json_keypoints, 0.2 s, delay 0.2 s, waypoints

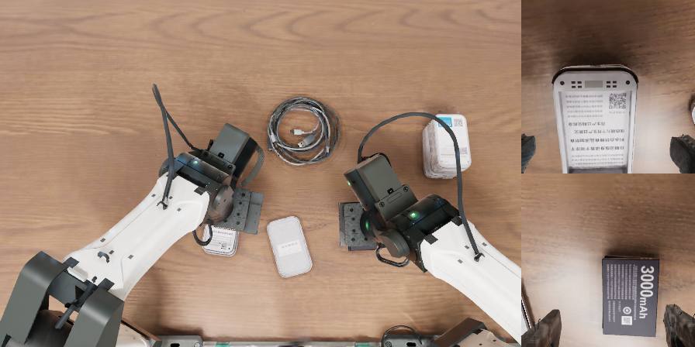R 221 -120 68, 26 12 -96, 6 -99 -10, 63. L 238 117 63, 10 -5 -99, -19 -98 4, 79. Camera 26 38 890, 33 2 -95, 0 -100 -2
{"right": {"points": [190.3, -133.5, 182.9, 218.3, -78.3, 72.0, 223.7, -161.0, 63.5]}, "left": {"points": [226.7, 123.4, 181.9, 229.0, 68.4, 64.3, 247.4, 165.4, 60.8]}}

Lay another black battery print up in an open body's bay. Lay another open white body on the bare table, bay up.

{"right": {"points": [188.7, -132.5, 165.1, 211.0, -84.4, 49.8, 215.0, -166.9, 45.8]}, "left": {"points": [226.6, 124.1, 181.6, 228.6, 68.0, 64.3, 247.2, 166.2, 60.4]}}
